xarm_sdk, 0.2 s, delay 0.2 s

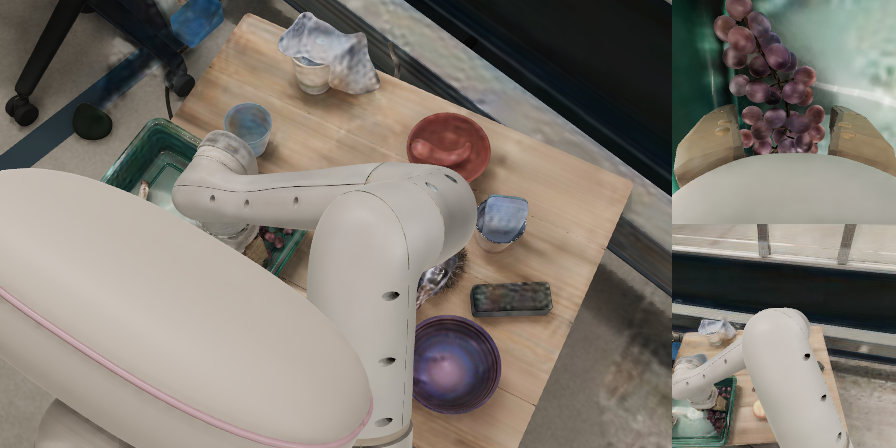R 446 242 23, 0 0 -100, 5 100 0, 83. Camera 39 -147 1310, 38 19 -91, 45 -89 0
arm.set_servo_cartesian([446.2, 242.3, 23.1, 179.8, 0.0, 177.4])
arm.set_gripper_position(539)

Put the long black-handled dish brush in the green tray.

arm.set_servo_cartesian([446.7, 241.2, 39.2, 179.8, 0.0, 177.4])
arm.set_gripper_position(535)
